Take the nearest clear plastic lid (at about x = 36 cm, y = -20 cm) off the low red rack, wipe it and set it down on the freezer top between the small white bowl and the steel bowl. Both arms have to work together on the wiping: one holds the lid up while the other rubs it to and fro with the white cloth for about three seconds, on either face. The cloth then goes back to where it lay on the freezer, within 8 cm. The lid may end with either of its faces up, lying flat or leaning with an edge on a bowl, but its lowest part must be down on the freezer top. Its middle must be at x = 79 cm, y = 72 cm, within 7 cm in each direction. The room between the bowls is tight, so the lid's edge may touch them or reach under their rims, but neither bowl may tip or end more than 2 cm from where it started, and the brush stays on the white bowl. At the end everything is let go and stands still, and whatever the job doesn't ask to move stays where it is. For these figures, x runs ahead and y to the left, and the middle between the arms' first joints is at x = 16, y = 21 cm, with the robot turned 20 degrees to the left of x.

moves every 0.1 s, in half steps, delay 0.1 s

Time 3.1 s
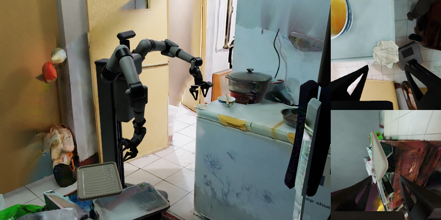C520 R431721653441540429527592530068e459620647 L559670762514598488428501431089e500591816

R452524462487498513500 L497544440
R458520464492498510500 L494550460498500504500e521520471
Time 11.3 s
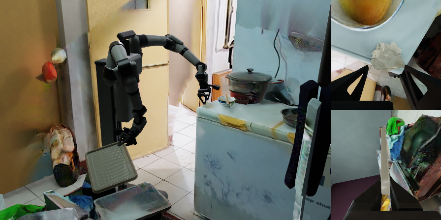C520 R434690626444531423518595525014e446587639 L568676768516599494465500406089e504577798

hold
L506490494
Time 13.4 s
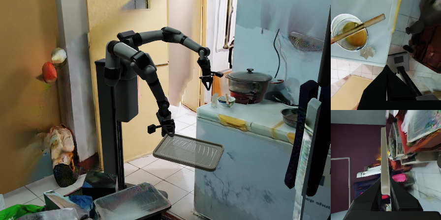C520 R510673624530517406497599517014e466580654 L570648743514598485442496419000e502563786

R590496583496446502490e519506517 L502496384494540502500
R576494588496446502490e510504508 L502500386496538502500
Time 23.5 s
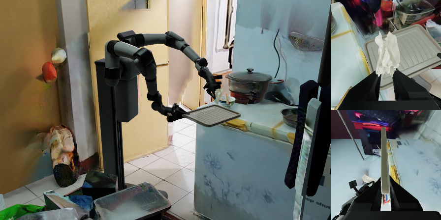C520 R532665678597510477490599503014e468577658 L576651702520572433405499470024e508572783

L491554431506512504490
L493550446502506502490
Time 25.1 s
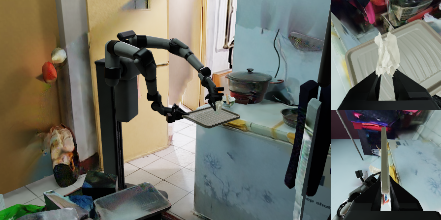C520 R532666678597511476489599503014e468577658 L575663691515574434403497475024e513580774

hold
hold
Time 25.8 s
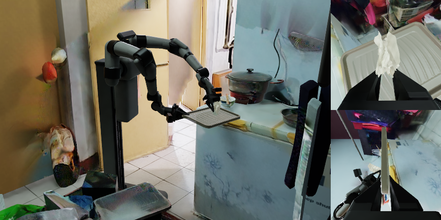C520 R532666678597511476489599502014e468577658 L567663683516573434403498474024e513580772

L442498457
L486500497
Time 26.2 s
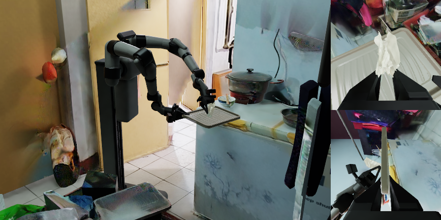C520 R532666678597511476489599503014e468577658 L561663678514573434403497476024e512579771

L573506572e504514530
L572508574e504516530
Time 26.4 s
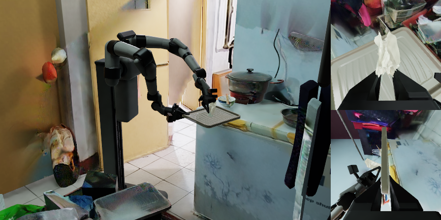C520 R532666678597511477490599503014e468577658 L567662683514573433403498478024e513580772

L555512561
R498504500 L509506516
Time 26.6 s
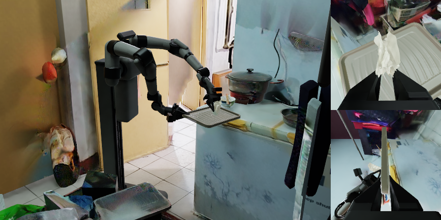C520 R532666678597511477489599503014e468577658 L573663689515574434403498476024e513581774

L477502489
L444500459
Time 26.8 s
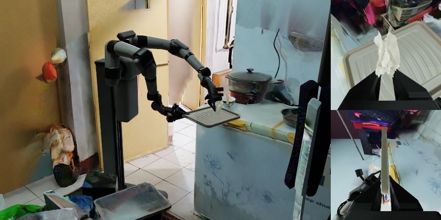C520 R532666678597511477489599503014e468577658 L573663689516573434403498475024e513582774

L425496444
L429494444
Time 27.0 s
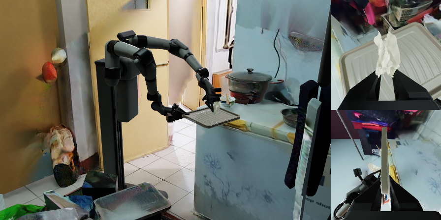C520 R531666678597511477489599503014e468577658 L567663684516574434404498474024e513581773

L440496455
L488500495
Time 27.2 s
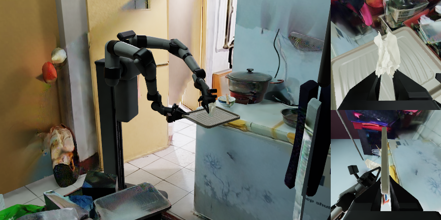C520 R531666678597511477489599503014e468577658 L561663679515573434403498475024e513581772

L519502523
L550502551e503508524
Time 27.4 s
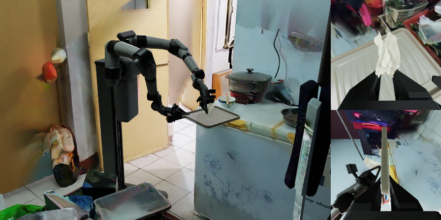C520 R531666678597511477489599503014e468577658 L561663679514573434403497476024e513581772

L575504570e502514530
L574508574
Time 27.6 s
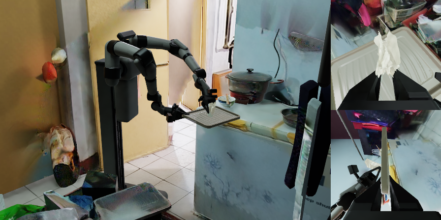C520 R532666678597511477489599503014e468577658 L567663683513573433403497477024e513582774

L555508559
L507502512
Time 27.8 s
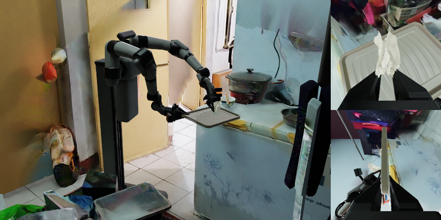C520 R532666679597511477489599503014e468577658 L573664689515574434403498476024e514583776

L479498485
L446496459
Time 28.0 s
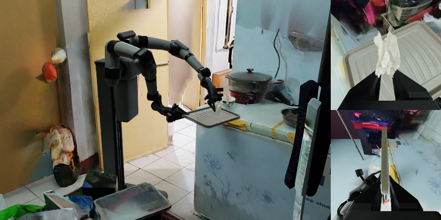C520 R531666679597511477489599503014e468577658 L573664689516574434403498475024e514583776

L425494442
L427494442
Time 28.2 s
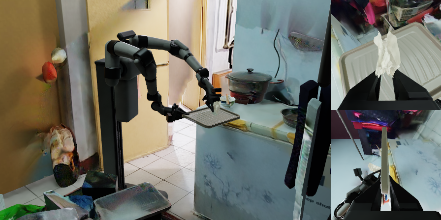C520 R531666679597511477489599503014e468577658 L567663684516574434403498474024e514583775

L442496455
L488498495
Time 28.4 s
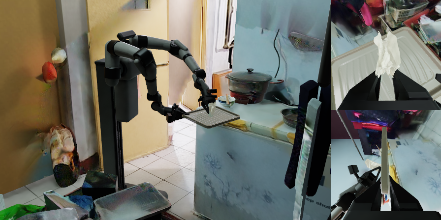C520 R531666678597511477489599503014e468577658 L561663679515573434403498475024e514583773

L519500521
L552502551e501508524
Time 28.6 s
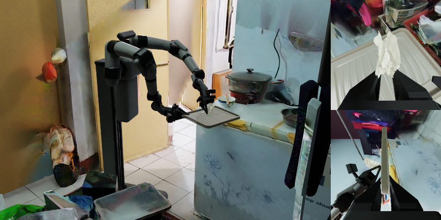C520 R531666678597511477489599503014e468577658 L561663679514573434403497476024e514583773

L575502570e502510530
L572506574
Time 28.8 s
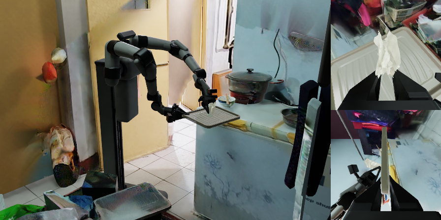C520 R532666679597511477489599503014e468577658 L567663684513573433403497477024e514584775

L555504555
L525500525
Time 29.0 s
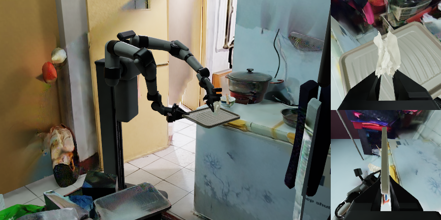C520 R532666679597511477489599503014e468577658 L573664690515574434403497476024e514584777

L509500512
L502498504
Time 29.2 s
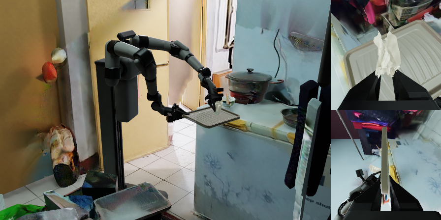C520 R532666679597511477489599503014e468577658 L574664690515574434403497475024e514585777

L502498504
L502498504
L502498504
L502498504
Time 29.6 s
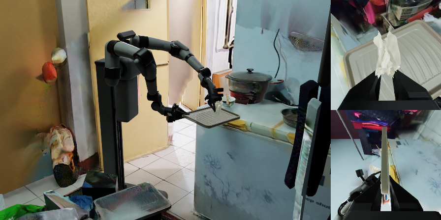C520 R532666679597511477489599503014e468577658 L574664690514574434403497476024e514585777

L502498504
L502498502
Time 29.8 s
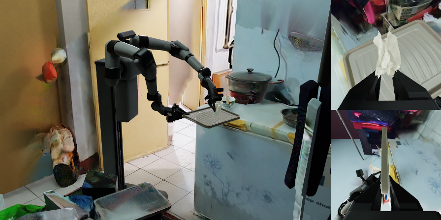C520 R532666679597511477489599503014e468577658 L574664691514574434403497476024e514584777

hold
hold
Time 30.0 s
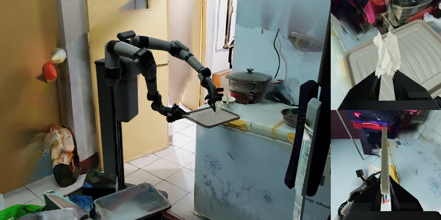C520 R532666678597511477489599503014e468577658 L574664691514574434403497476024e514584777

hold
L500480500502498500490
L500462500504498502490
L499428510512494505490
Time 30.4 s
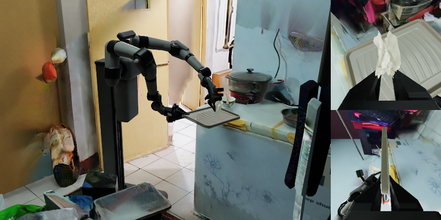C520 R532666678597511477490599503014e468577658 L574663692514576436403497474024e514583777

Re491516480 L497400514516492507490
R516502493e491516480 L496410548522490509490
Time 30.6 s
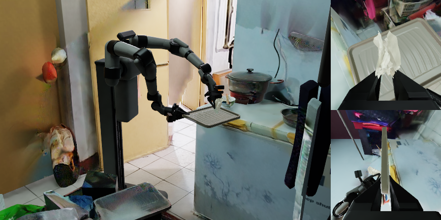C520 R533664678597509477491600502014e467578657 L574656695513580442405495471024e512577777

R529508481502500502490 L492440586527486511490
R558510467500496500490 L486484617531484514490
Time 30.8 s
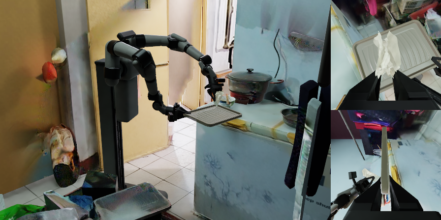C520 R535665676597510476490599502014e466579655 L573648702513586450406494466024e509572779

R584506460500494498490 L484504623531484514490
R602504459498494498490 L482506617529486513490
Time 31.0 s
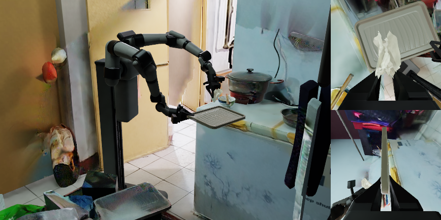C520 R543665671597509478492600502014e467579656 L572650716510592462409493460024e507568782

R610506467500492498490 L484500613527486513490e485486529
R612512498500490498490e546526544 L484502613527486513490e487490527
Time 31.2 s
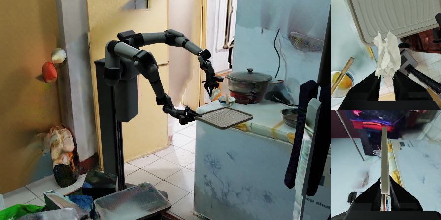C520 R555665667598507480493600501014e469581658 L570651728507596472411493454024e505567784

R611514522500492498490e555532559 L486506615529484513490
R603516571500490502490 L484510617531486514490
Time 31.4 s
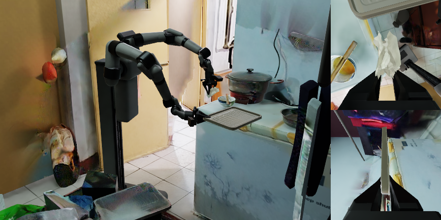C520 R566665666598506481494600500014e474584662 L567653740502598482414493449024e504566786

R593516595502490502490 L490506618529486511490
R581522604502492502490 L493528604527484511490
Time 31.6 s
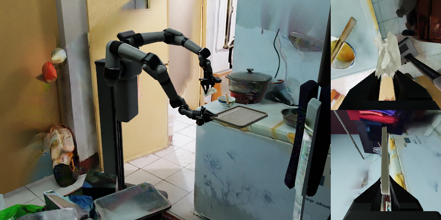C520 R576665674599505485495600501014e479587668 L566654751498600493417494444024e503566787

R575524600500492502490e542546578 L494554588527484511490
R571528604500494504490e538550588 L493582554523490511490
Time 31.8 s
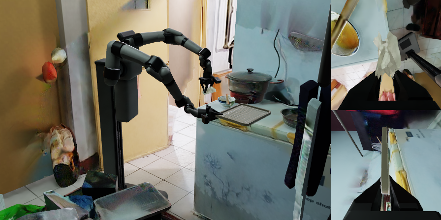C520 R584667683599505486495600500014e483592675 L566658762495600501422497438024e504568787

R569530612502494504490 L493600524520494509490
R559536607 L496584502514498505490
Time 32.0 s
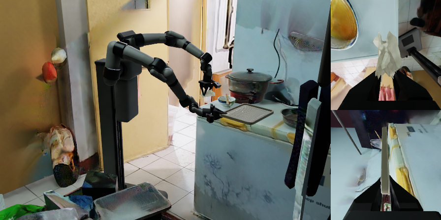C520 R592668692599505488495600500014e486598683 L566667766492599508423499436024e507573785

R545546592 L494564498508498504490
R529550566 L500542492e516534495
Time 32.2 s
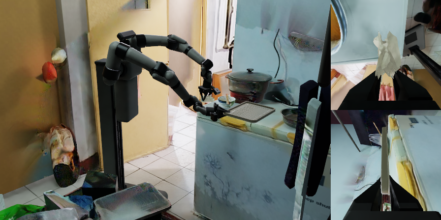C520 R598672701599505489495600501014e487605690 L564675767489599512424499435024e510577783

R518548545 L504532492e512528499
R508548530 L500520498
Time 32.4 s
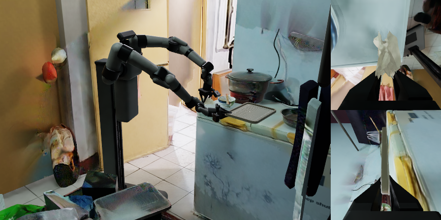C520 R600675705599505489495600501014e487611696 L565677764489599510424498435024e511579783

R507544522 L500510502
R501532518
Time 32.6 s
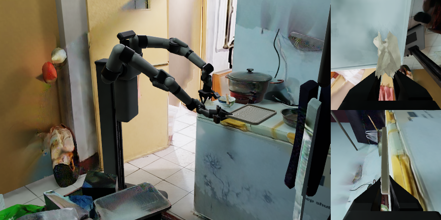C520 R601678706599505488495600500014e486616699 L564679765488599511424498435024e511580783

R497518518 L504498498
R495510512 L504498498
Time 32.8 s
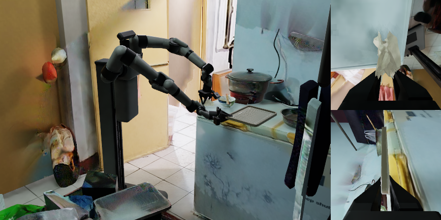C520 R601680707599506489494600501014e486618701 L564679765488599511424498435024e511581783

R496508504 L504498498
R496510502
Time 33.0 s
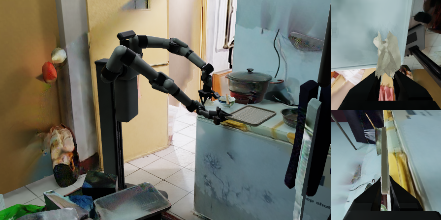C520 R601680708599506489494600501014e486618701 L565679765489599511424499435024e511581783

R496510502
R496508502
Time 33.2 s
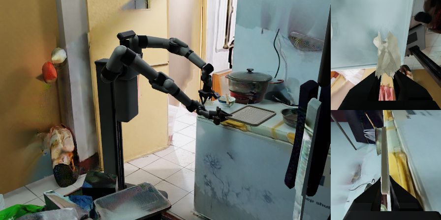C520 R601680708599506489494600501014e486618701 L565679765489599511424499435024e511581783

R498506500
R498506500
R498504500
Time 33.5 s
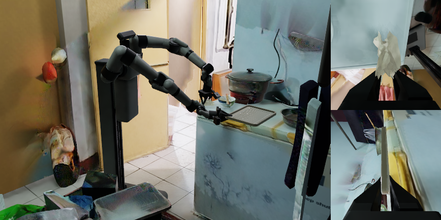C520 R601680708599506489494600501014e486618701 L565679765489599511424499435024e511581783

R498504500
hold
R500502502500500500525 L500500500500500500540
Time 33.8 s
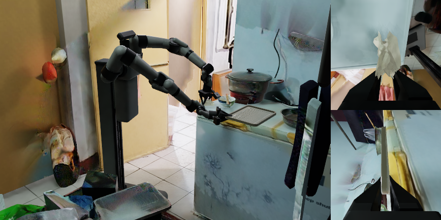C520 R601680708599506489494600501014e485619701 L565679765489599511424499435024e511581783

R500504500500500500525 L500500500500500500540
R500502498500500500521 L500500500500500500540
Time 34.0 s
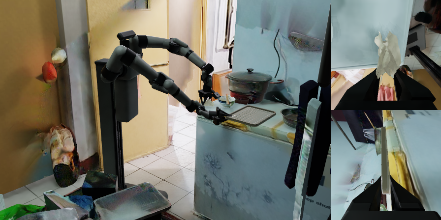C520 R601681708599507489493600501034e485619701 L565679765489599511424499435049e511581783

R502496498 L500500500500500500532
R486494501498500498509 L498484500500500500519
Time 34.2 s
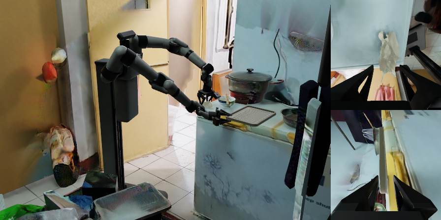C520 R601682708599507489493600501037e485619701 L565679765489599512424499435073e511580783

R472492503500500498509 L498468500500500500510
R448488503500500500524 L498438500500500500505
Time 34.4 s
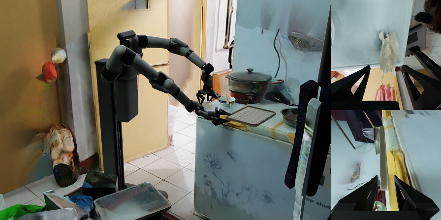C520 R597682711599508491493600502044e486615699 L565676765490599512424500435082e511579783

R434480491498502498520 L494418502
R426478492498502498529 L496408508500500500506
